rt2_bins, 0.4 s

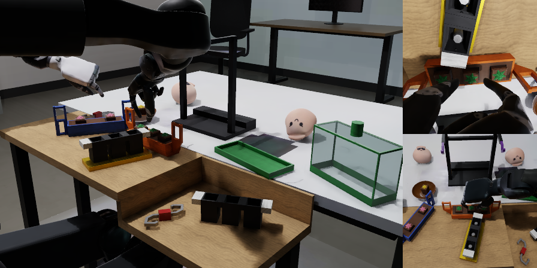R 468 11 92, 17 6 -98, 5 100 7, 31, tips -4 94 169, -4 143 185, -15 93 120, -33 96 122, -55 97 119. L 535 342 82, 58 14 -81, 24 -97 1, 35, tips -1 109 159, -1 166 168, 8 104 106, 27 105 107, 46 109 110. Camera -155 -801 418, 67 66 -34, 70 -72 -1

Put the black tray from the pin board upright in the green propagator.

0 96 124 131 124 180 110 145 128 128 128 128 128 128 128 128 128 128 128 128 128 128 128 128 128 128 128 128 128 158 128 128 128 128 128 128 128 128 128 128 128 128 128 128 128
